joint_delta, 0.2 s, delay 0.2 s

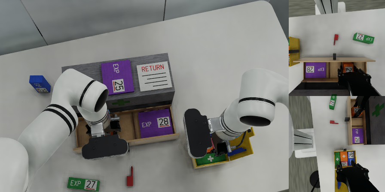R joints 52 82 -138 -96 69 80 -22, 287 -173 87, 0 2 -100, 100 -6 0, 46. L joints -78 -105 156 36 -94 -64 144, 385 100 31, 0 0 -100, 7 100 0, 49. Camera 164 37 900, 33 -7 -94, -22 -98 0

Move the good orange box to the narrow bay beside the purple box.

R500500500500500500500499 L502502502505501502498485
